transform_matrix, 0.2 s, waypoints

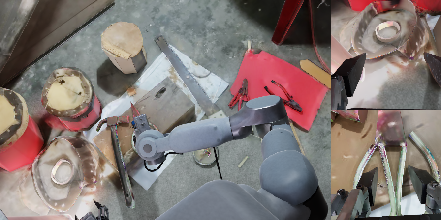R 429 -102 111, 36 -9 -93, -25 -97 0, 42. L 309 212 197, 79 7 -60, 9 -100 0, 74. Camera 88 35 1452, 27 -19 -95, -57 -82 0
right matrix: 0.900 -0.252 0.357 0.429 -0.233 -0.968 -0.094 -0.102 0.369 0.001 -0.929 0.111; gripper: 0.042
left matrix: 0.602 0.087 0.793 0.309 0.052 -0.996 0.070 0.212 0.797 -0.001 -0.605 0.197; gripper: 0.074

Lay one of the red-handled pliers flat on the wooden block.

right matrix: 0.899 -0.246 0.363 0.429 -0.229 -0.969 -0.091 -0.103 0.374 -0.001 -0.927 0.124
left matrix: 0.602 0.087 0.794 0.308 0.052 -0.996 0.070 0.212 0.797 0.000 -0.604 0.196; gripper: 0.075
